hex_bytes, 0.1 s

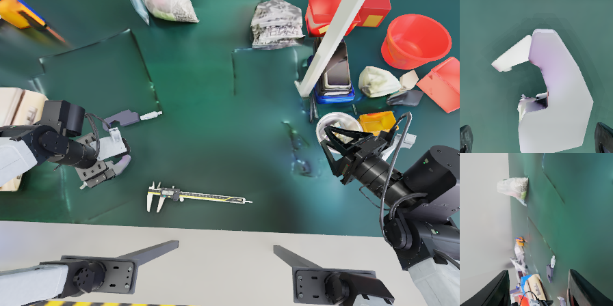R 207 421 172, -49 34 80, 13 94 -32, 43. L -379 576 161, -9 99 10, 52 13 -84, 87. Camera 624, -2 95 31, 100 2 0

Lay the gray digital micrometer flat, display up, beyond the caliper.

8008008008008008008E17FD7FC8228008008001BD
